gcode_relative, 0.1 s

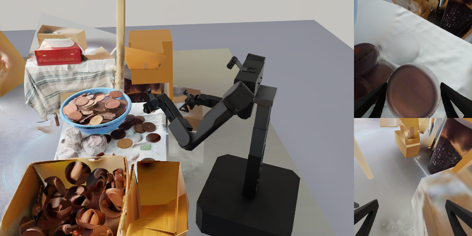R 603 -285 -116, 83 -12 -54, -4 -99 15, 99. L 685 94 58, 62 -30 -72, -44 -90 0, 78. Base. Camera -154 1713 1229, 31 -77 -56, -93 -37 0

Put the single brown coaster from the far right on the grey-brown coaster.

T2 G91 G1 X-12.0 Y25.5 Z1.2 A-0.1 B0.1 C1.7 S64.6
